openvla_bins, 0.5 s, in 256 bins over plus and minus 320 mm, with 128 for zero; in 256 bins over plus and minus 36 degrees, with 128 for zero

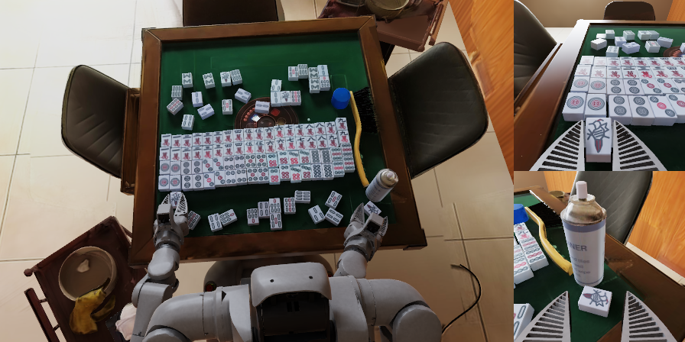R 368 136 1257, 43 -38 82, 84 50 -21, 72. L -268 91 1303, -8 -54 84, 100 -9 3, 36. Camera 1284, -1 -38 -93

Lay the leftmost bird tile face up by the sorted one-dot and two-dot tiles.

128 128 128 128 128 128 152 128 130 132 128 128 128 49
